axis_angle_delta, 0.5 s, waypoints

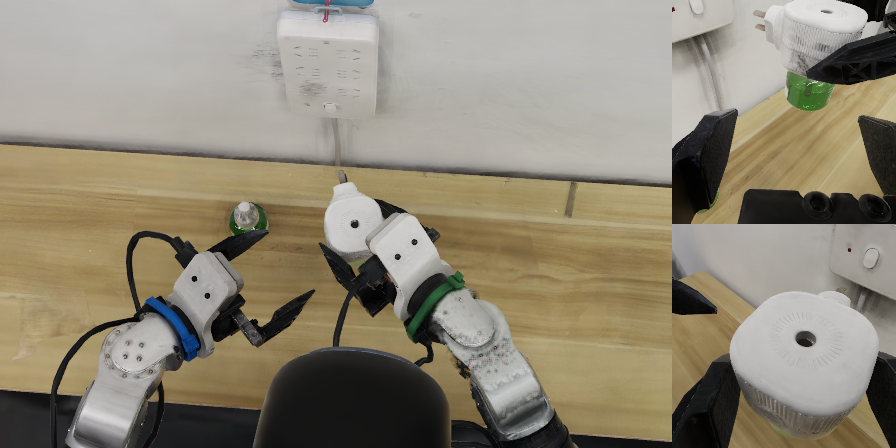R 292 29 204, 60 72 -36, 77 -64 -1, 61. L 246 92 200, 68 -66 -32, -70 -72 2, 70. Camera 15 7 1175, 28 4 -96, 14 -99 0

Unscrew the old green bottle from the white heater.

right position: 0.1 -0.2 0.1; rotation: 0.48 -0.03 -0.88 0.5; gripper: 4.8
left position: 0.0 -2.1 -1.5; rotation: 0.85 0.24 -0.47 0.6; gripper: 7.1
